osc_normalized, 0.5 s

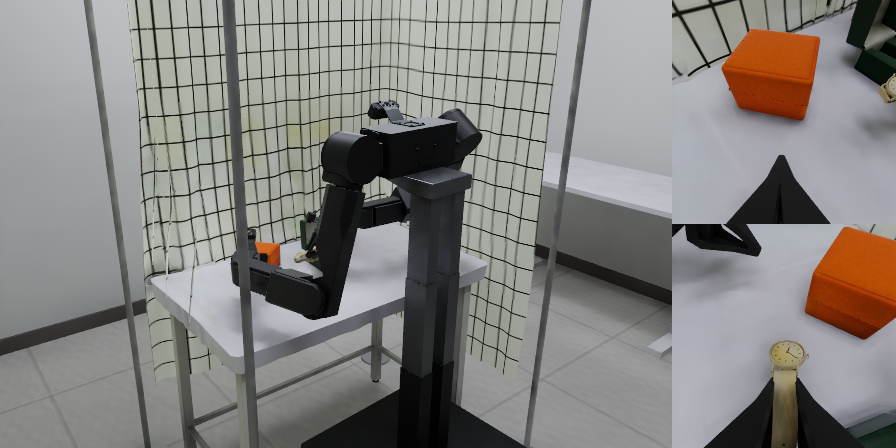R 343 82 83, 33 68 -65, 90 -44 0, 14. L 382 262 73, 64 -59 -50, -67 -74 1, 0. Camera -1073 1159 834, 72 -61 -34, -64 -76 0

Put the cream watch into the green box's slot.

[0.083, -0.211, 0.075, -0.010, -0.002, -0.549, 0.80, 0.000, 0.000, 0.000, 0.000, 0.000, 0.000, 1.00]
